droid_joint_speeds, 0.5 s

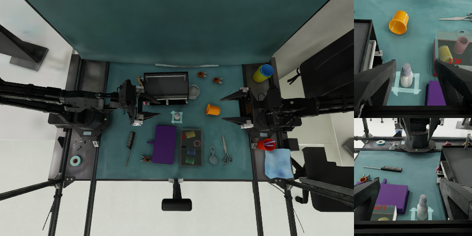R joints 1 -55 70 -2 -9 1, -8 -182 271, -3 99 -11, 100 3 2, 67. L joints 0 -25 51 -127 0 123, 5 82 230, 1 -90 -43, -100 -4 6, 44. Camera -154 5 783, 21 -1 -98, 1 -100 1

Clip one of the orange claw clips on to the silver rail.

[0.00, 0.00, 0.00, 0.00, 0.00, 0.00, 0.00, -0.38, 0.14, -0.09, -0.39, -0.33, 0.15, 0.35]
